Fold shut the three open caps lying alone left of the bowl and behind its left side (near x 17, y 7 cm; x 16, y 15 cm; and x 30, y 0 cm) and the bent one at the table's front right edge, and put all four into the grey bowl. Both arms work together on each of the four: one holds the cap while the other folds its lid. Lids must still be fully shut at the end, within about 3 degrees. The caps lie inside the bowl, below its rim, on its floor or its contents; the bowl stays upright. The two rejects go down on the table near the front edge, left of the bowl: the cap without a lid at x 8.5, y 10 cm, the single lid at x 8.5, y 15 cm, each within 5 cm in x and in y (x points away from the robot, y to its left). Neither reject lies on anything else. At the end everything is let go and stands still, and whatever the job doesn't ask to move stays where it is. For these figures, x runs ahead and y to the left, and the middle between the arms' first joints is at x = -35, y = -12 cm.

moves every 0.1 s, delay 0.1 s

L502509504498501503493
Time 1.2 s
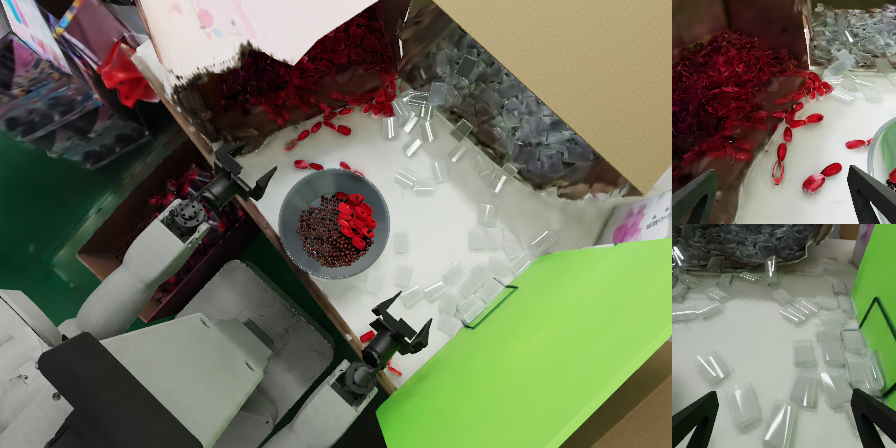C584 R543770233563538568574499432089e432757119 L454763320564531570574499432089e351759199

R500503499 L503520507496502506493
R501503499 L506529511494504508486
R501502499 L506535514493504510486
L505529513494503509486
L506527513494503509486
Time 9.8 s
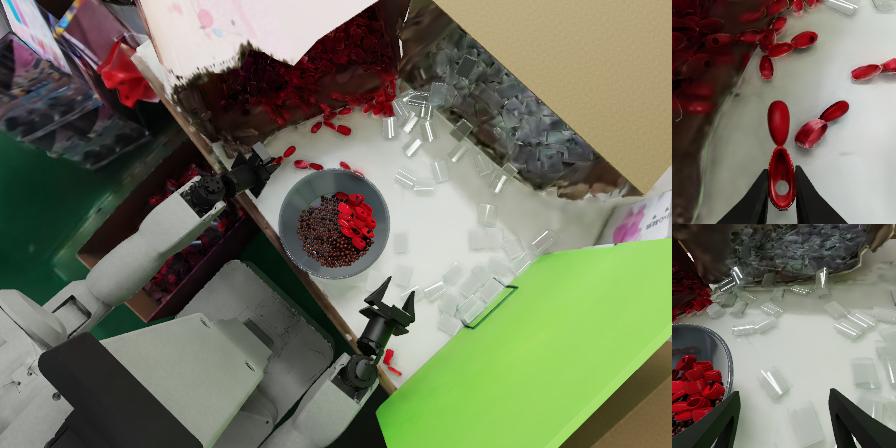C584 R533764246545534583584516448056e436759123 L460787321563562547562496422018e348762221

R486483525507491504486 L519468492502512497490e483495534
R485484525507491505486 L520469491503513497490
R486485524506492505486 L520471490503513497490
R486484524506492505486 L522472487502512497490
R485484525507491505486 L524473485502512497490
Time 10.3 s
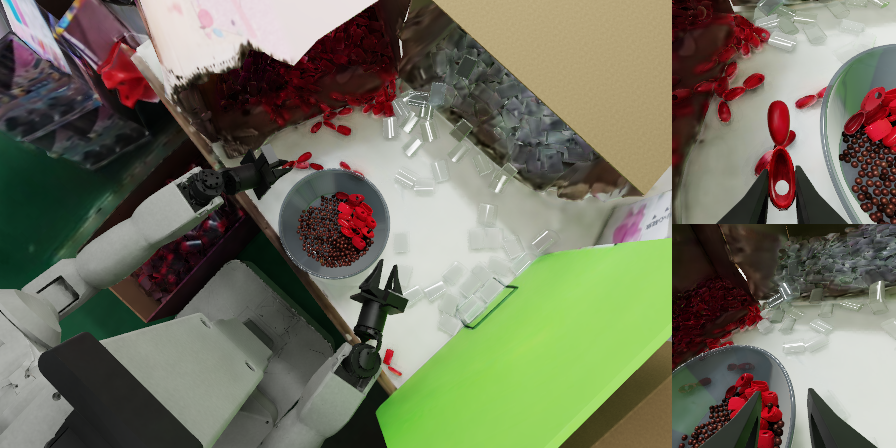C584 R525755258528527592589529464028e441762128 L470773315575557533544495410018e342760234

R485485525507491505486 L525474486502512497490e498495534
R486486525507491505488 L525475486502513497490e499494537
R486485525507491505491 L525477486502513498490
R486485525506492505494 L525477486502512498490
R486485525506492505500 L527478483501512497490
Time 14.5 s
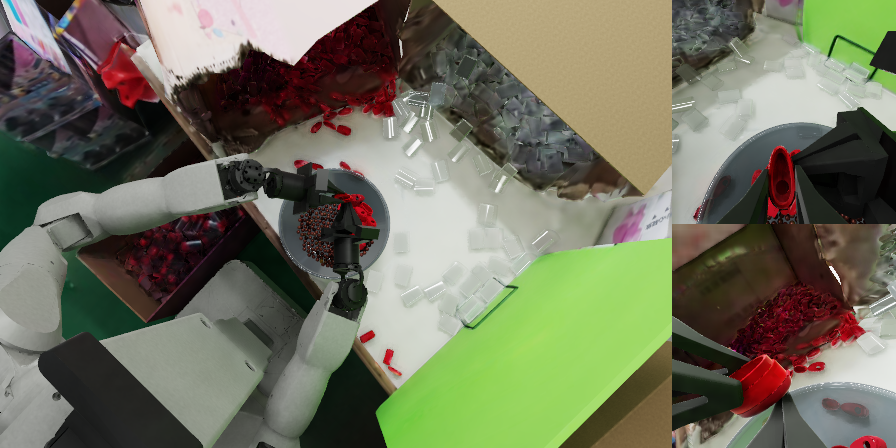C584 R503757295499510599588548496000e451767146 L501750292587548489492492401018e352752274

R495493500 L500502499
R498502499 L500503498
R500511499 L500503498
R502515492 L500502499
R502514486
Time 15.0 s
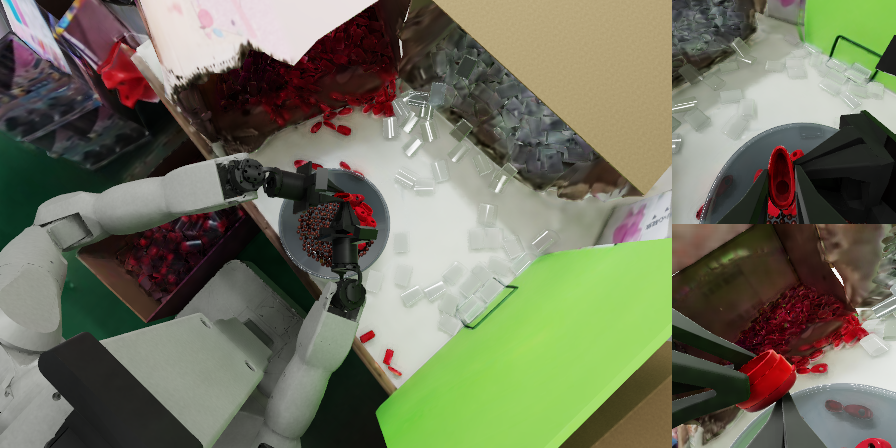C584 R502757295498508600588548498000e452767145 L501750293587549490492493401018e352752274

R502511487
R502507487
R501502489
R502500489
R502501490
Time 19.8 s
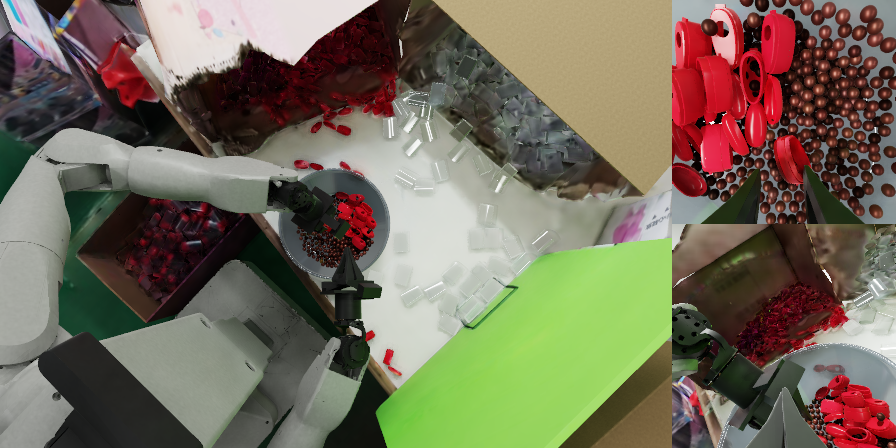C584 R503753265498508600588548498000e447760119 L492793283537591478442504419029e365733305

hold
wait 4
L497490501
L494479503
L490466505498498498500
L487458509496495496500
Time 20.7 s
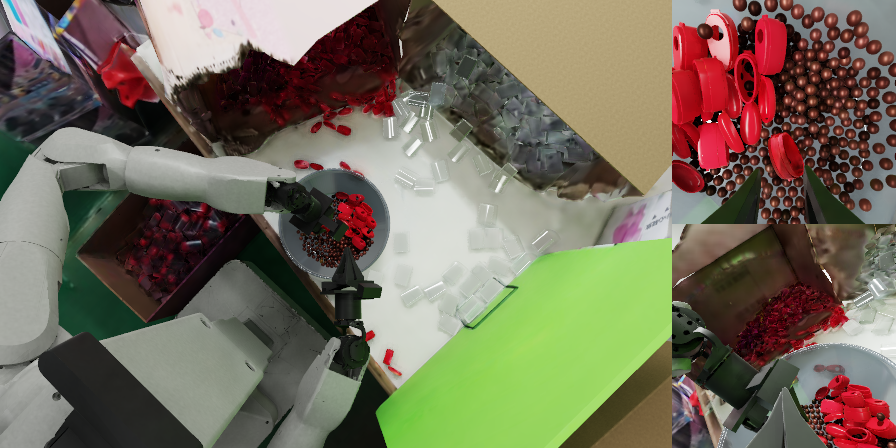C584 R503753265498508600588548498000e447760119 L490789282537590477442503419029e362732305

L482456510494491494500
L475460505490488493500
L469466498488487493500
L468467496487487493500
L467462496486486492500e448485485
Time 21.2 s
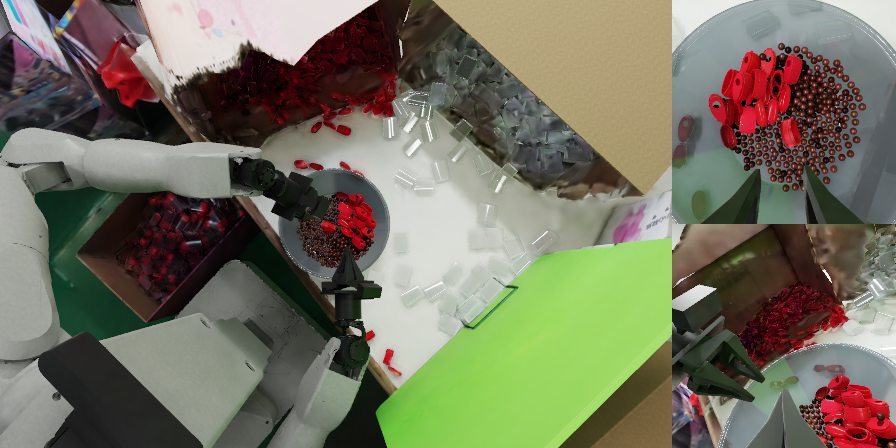C584 R503753265498508600588548498000e447760119 L484767287552581474457499410029e347728304

L466456497486485490500e444478486
L463454498487485490500e441471486
L461454497486484490500e440464485
L470467494489489493500e455471489
L478479495493493496500e469478493
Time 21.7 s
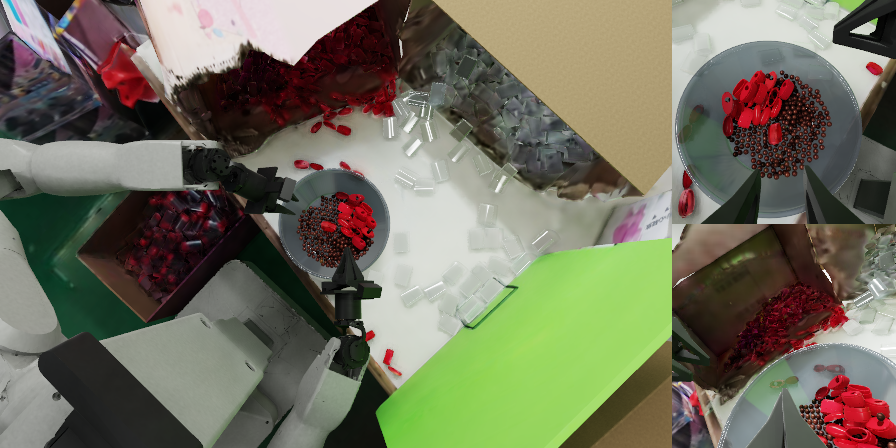C584 R503753265498508600588548498000e447760119 L473751287568568473474488404029e329721298

L486491495496497499500e483487497
L494500496
L499501498
hold
hold
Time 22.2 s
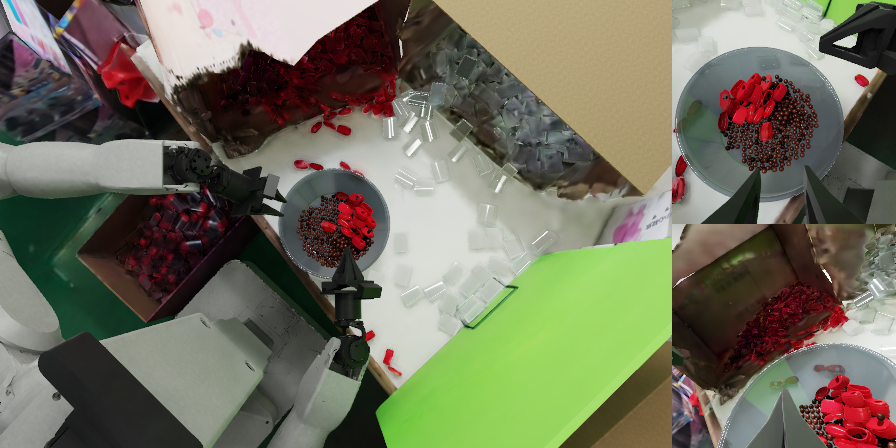C584 R503753265498508600588548498000e447760119 L469747286571565473478483404029e322717297

L501499500e500501500
L503498500499499499500e501503499
L506496501498497497500e502505497
L509495501497496496500e503509495
L512494502497496494500e504512493
L514494502495495493500e505515491
L516492503494493493500e506517490
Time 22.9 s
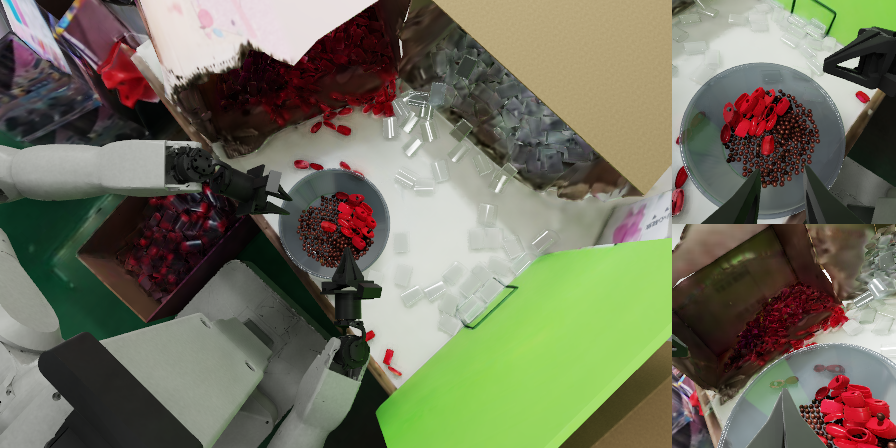C584 R503753265498508600588548498000e447760119 L473744286576559474482481403029e323720295

L517491505493492492500e507519488
L519490506492491491500e508521486
L519491509491489490500e508522484
L518491510490488490500e509523482
L517490513490487490500e509524479
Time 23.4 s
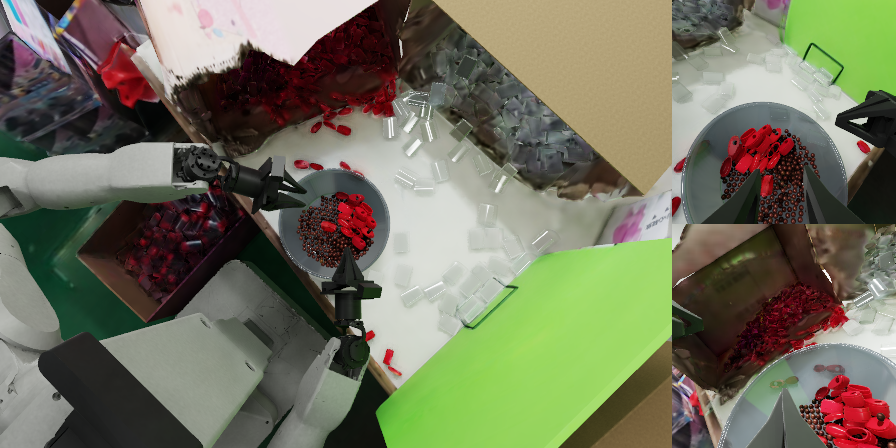C584 R503753265498508600588548498000e447760119 L482739291588544481494471405029e327729289

L516491515489486490500e511525478
L515492518487485490500e511526476
L512495520486484491500e512526474
L509498523485482491500e512526472
L506501524484482492500e512525470
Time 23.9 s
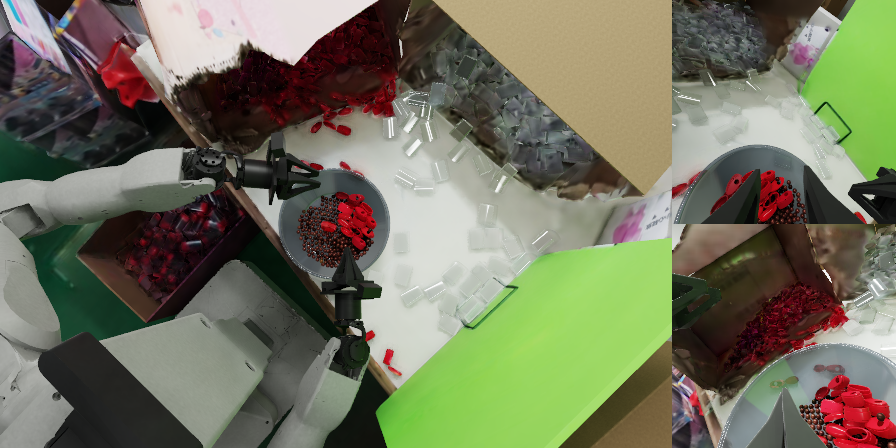C584 R503753265498508600588548498000e447760119 L489734301597526499512451413029e332741278

L504506525483482493500e513524468
L501509527482481493500e514523467
L497513526481480494500e514522466
L494518524480480495500e514520465
L492522523479481495500e514519464
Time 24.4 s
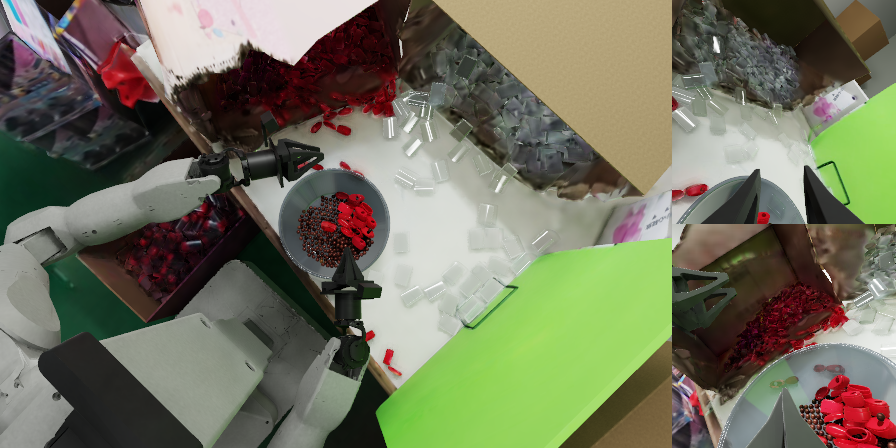C584 R503753265498508600588548498000e447760119 L489738315595518526531426440029e339752263

L489527521479481496500e515518464
L487531519478481497500e515516463
L486535514478482498500e515514464
L485537510478483498500e515512464
L483538506477484499500e514511465
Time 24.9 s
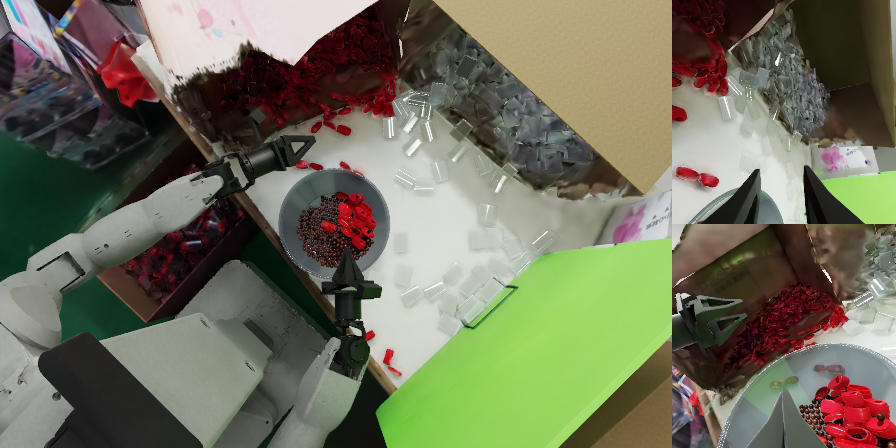C584 R503753265498508600588548498000e447760119 L483751326584527547539410483029e346759247

L483540502477485499500e514509465
L484539498478486499500e514508466
L484540494478487499500e513506468
L485538491479488499500e512505470
L486536489480489500500e512504472
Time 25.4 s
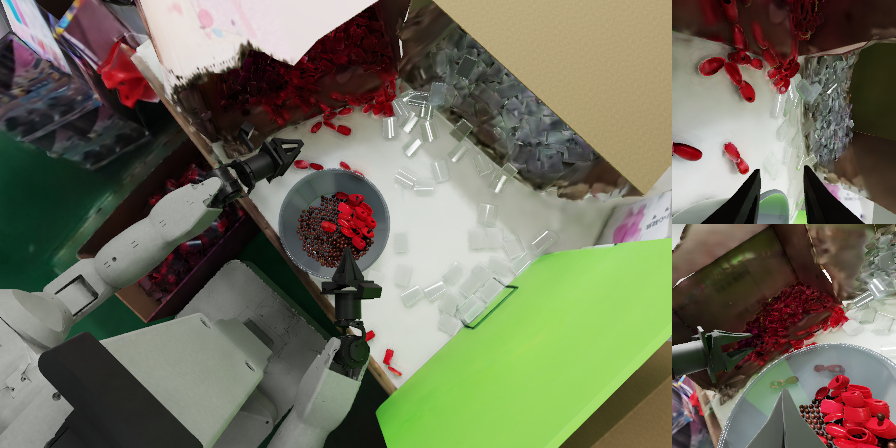C584 R503753265498508600588548498000e447760119 L475770327571546552537411528029e352763232

L488533487482490500500e512503474
L490529486483491500500e511502476
L490527485484492500500e509501478
L492522487487493499500e508500481
L493519488489495499500e506500484
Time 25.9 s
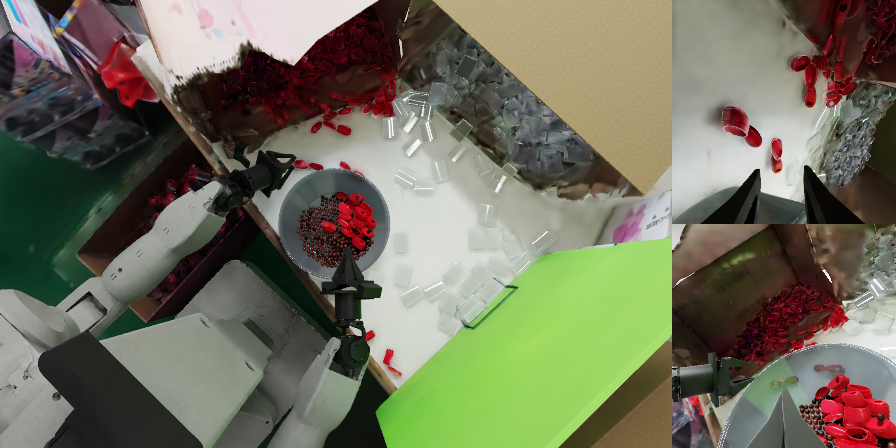C584 R503753265498508600588548498000e447760119 L470785321564561547530425558029e358764221

L494516489491496500500e505500488
L495512492493497500500e504500491
L497506496496498500500e502500494
L498502499e501500498
hold
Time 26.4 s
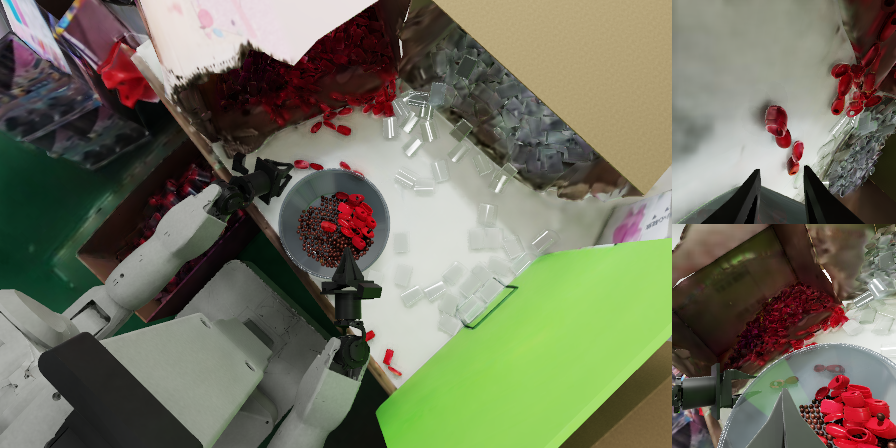C584 R503753265498508600588548498000e447760119 L468791317562567542527432568029e360764216

hold
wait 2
L505508504499501502500
L510516507497501503500
L509513507498501503500
L511506508500501501500e497501524
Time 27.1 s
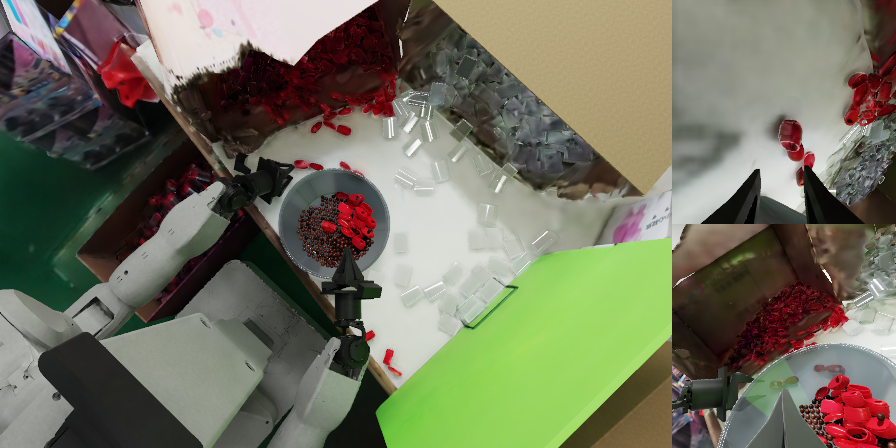C584 R503753265498508600588548498000e447760119 L469796318559570540529435571029e361765218

L511506507500501501500e493500526
L507509508500502502500
L502504510
L505503505
L505504504e496499515
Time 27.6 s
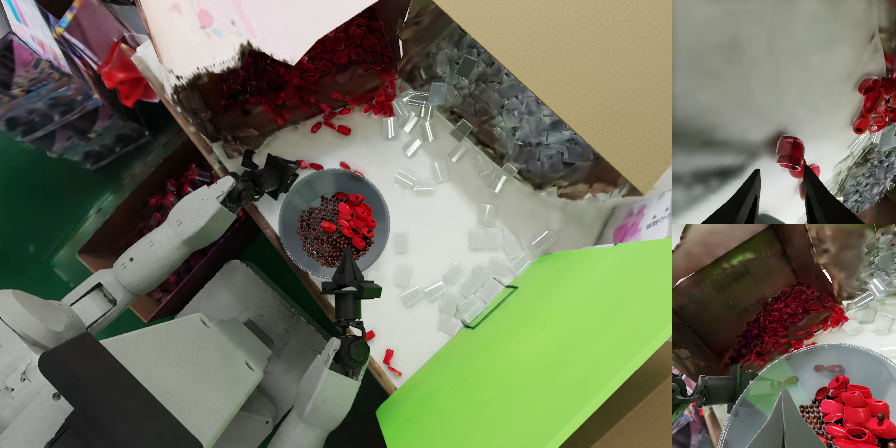C584 R503753265498508600588548498000e447760119 L472800320558572538532437571029e360765226

L506505504e495499517
L503502504
L501502507
L504503505
L505504504
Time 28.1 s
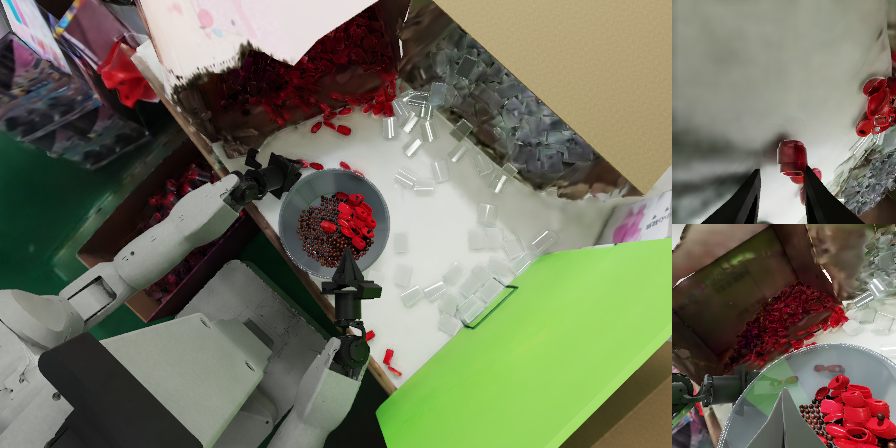C584 R503753265498508600588548498000e447760119 L474801321559571538532437571029e359765230

L503504503e500500508
L501504501e498499506
L500504499499500501493
L499503500499500501493
L500502500500500501489
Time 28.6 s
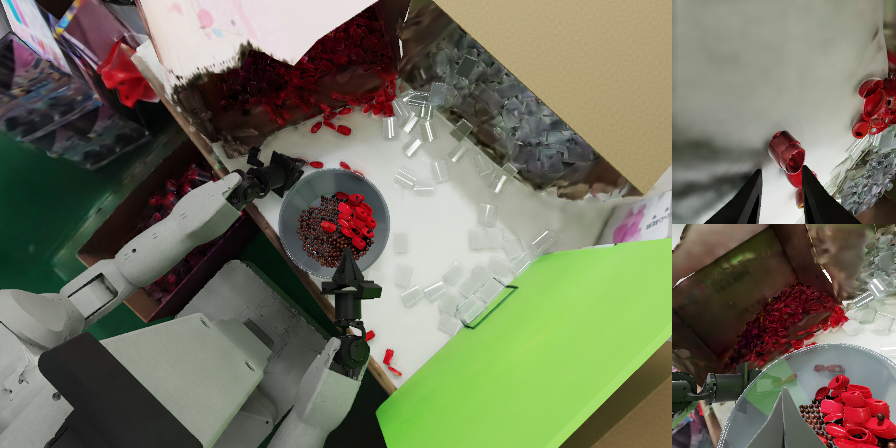C584 R503753265498508600588548498000e447760119 L475802322559571538531436571025e360765231

L501501501500500501494
hold
L500502498
L499502498
L500501499
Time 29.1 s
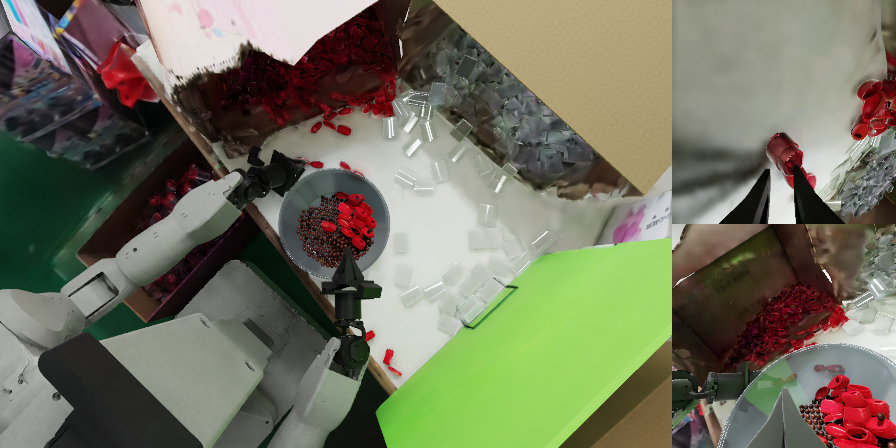C584 R503753265498508600588548498000e447760119 L475801323559571539531436571016e360765232

L500500499500501500494
L500500499500500500494
L500501499500500500491
L499502499500500500493
L499502499499500500495
L498504498
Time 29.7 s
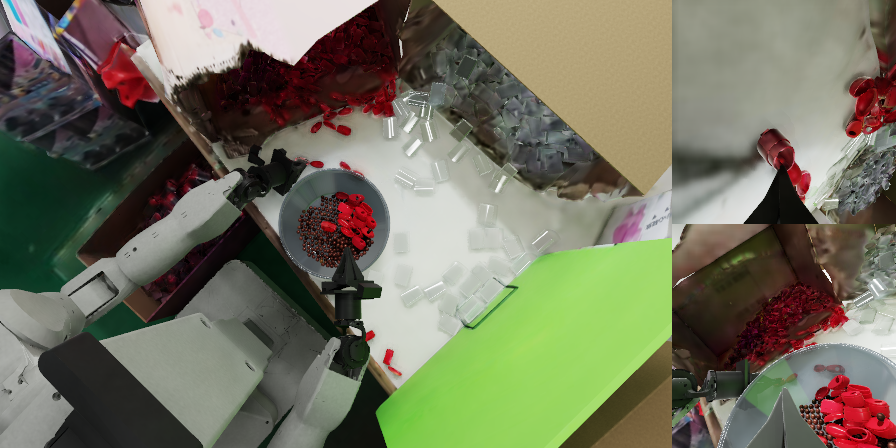C584 R503753265498508600588548498000e447760119 L476800323559570540530435570000e360765232

L498504498
L498504498
L498504499
L498504499
L498504498
L498504499
L498504499
L498504499
L498504498
L498504498
L498504499
L498504499
L498504499
L498504498
L498504498
L495494497500501501500
L492483496
L492477498505507502531
L494473505511512501531
L496471511515516501524
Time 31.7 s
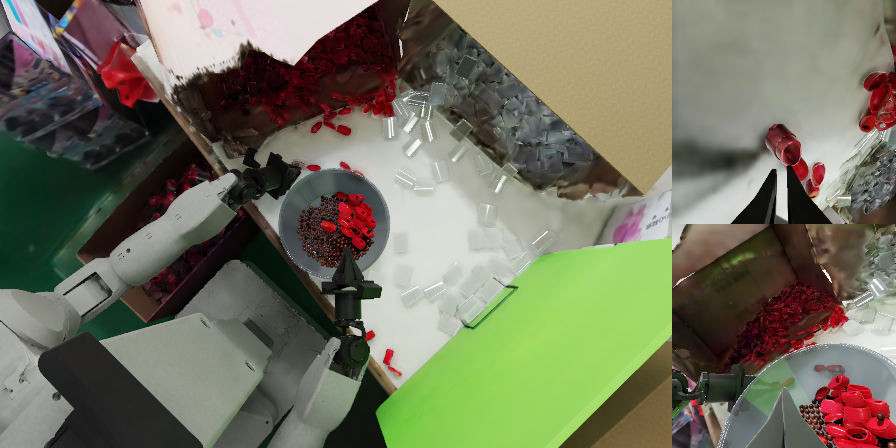C584 R503753265498508600588548498000e447760119 L472799320558574535538438568017e355764234

L497470511516517500505e467485537
L498472509515517501500e467483539
L498473508515518501500e469482538
L498472510516518501500
L500473508516517500500
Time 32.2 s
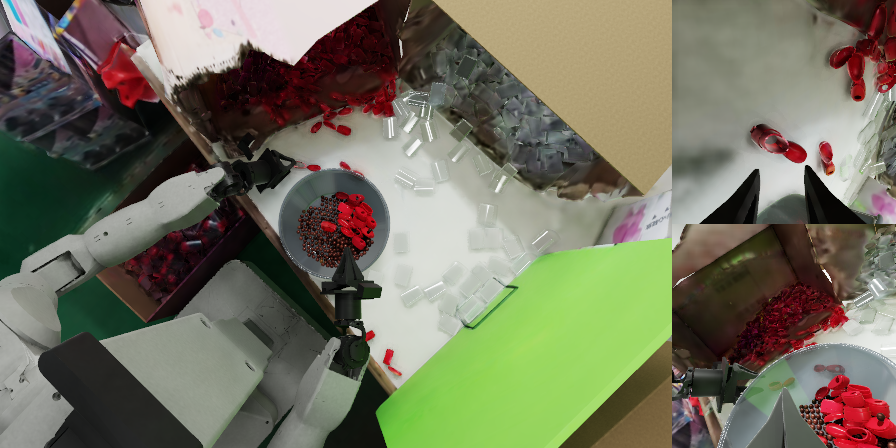C584 R503753265498508600588548498000e447760119 L468794321562572531559431541030e341757248

L502475504515518500500
L502475504514518500500e479479534
L502476504514518501500e480477535
L502475506515518501500
L505474505515517500500
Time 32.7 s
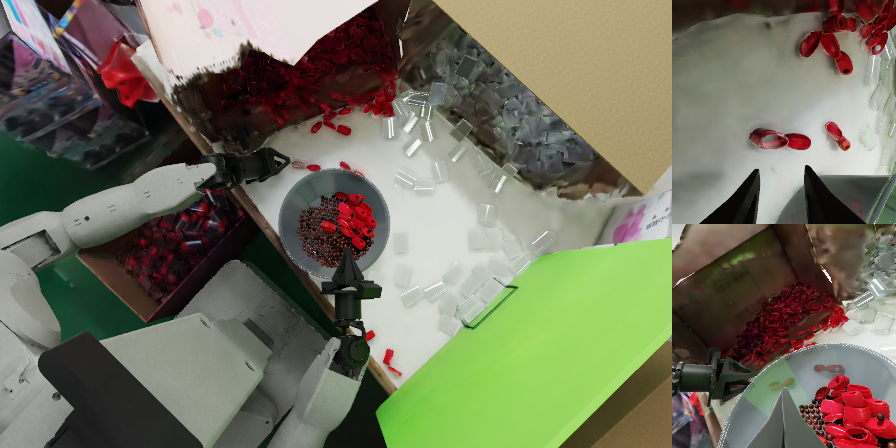C584 R503753265498508600588548498000e447760119 L464790323566570527572431507030e330748261

L506476501514518500500
L506479498513519501500
L505479500513518501500
L506479502514518501500
L507480499513518501500
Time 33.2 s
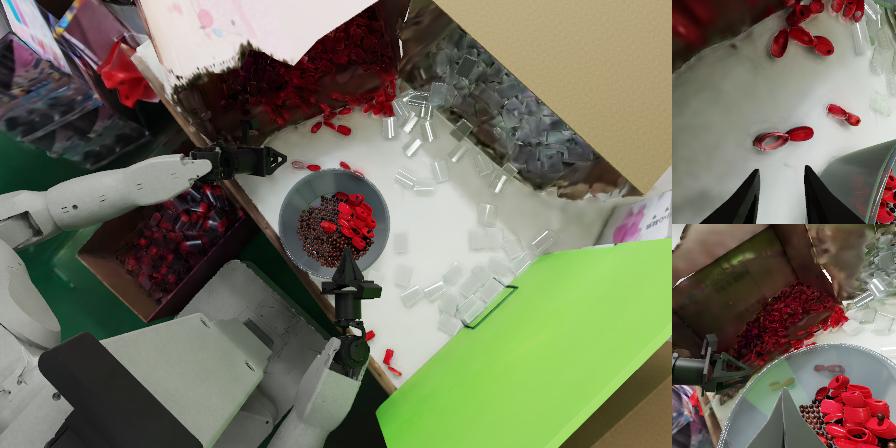C584 R503753265498508600588548498000e447760119 L463786323567570523574438473030e325739273

L507482497513518501500
L508482497513518501500
L508483497512519501500
L509483497512519501500
L508485498513518502500
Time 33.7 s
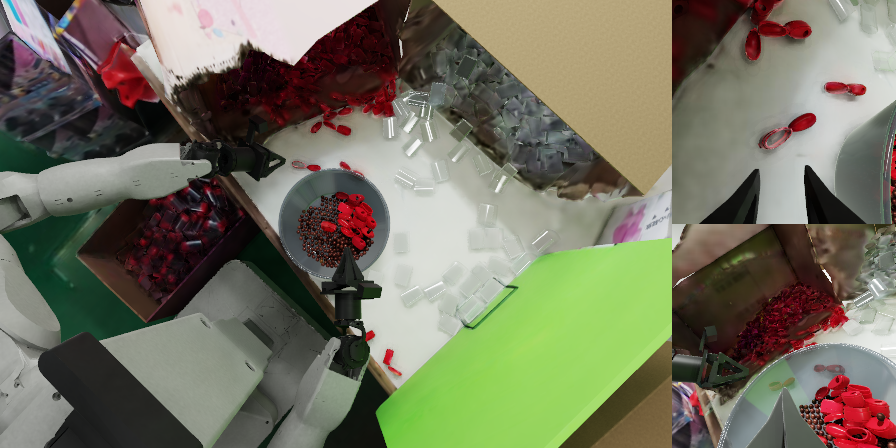C584 R503753265498508600588548498000e447760119 L462785323567572518566453441030e322731282

L508487497512518502500
L509488495511519502500
L510488497512518502500
L510490498512518502500
L511491497511518502500
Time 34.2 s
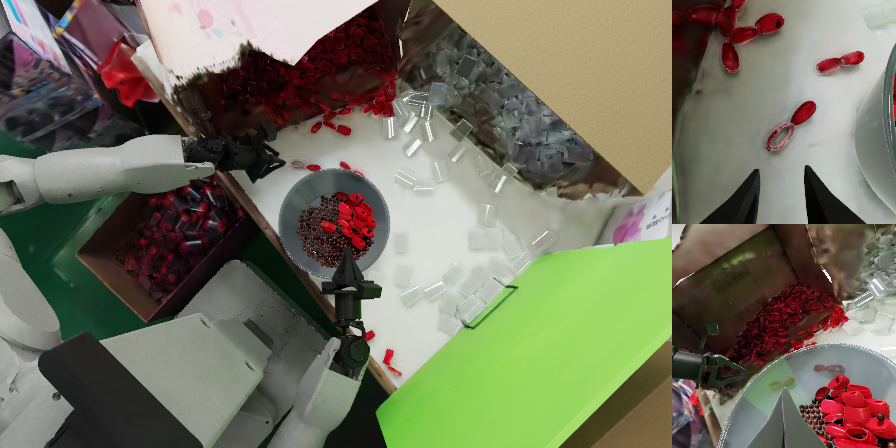C584 R503753265498508600588548498000e447760119 L463785322566574515548474416030e323725290

L510493497511518503500
L511492498512518503500
L512493498511518503500
L512494498511518503500
L513495500511518503500
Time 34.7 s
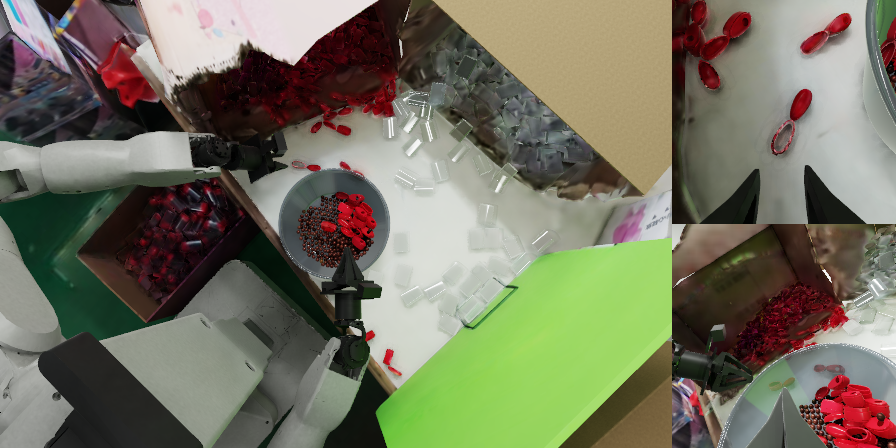C584 R503753265498508600588548498000e447760119 L464788322563577512524496403030e326721296

L513496500511518504500
L513496501507513502500e513493515
L513495500503508500500e510495511
L511495499501505499500
L511495497501505499500
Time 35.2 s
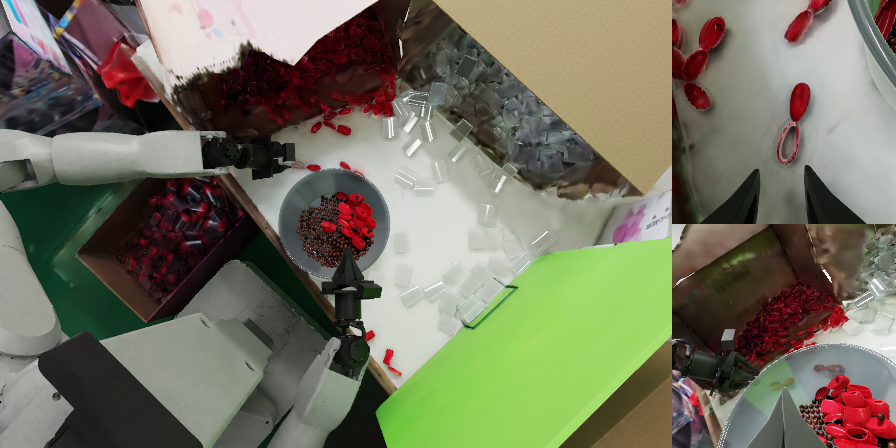C584 R503753265498508600588548498000e447760119 L466792324559580512505511401030e331719302

L511497494501505500500
L511499492500506500500
L511496492500505499500
L509493494499503499500
L508491493499503498500
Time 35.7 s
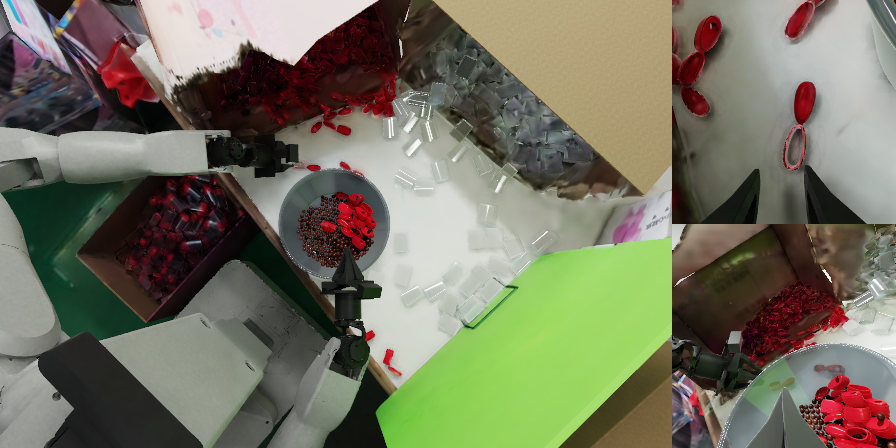C584 R503753265498508600588548498000e447760119 L468794325559580511500514401030e333720302

L507492493499503499500
L507492493499503499500
L506492493498503499500
L505493495
L503496497
